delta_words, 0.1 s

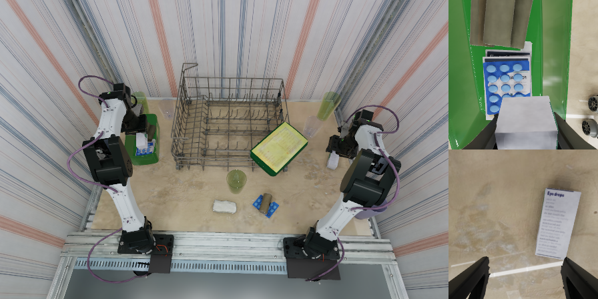R 464 853 526, -4 97 25, 95 12 -29, 56. L -355 808 598, 6 98 18, 99 -8 10, 36. Camera 952, 0 84 54, 100 0 0

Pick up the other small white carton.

R right 7 down 22 near 16 tipnear 9 cw 3 open 1 L right 3 up 10 near 3 ccw 1 tipright 1 close 3
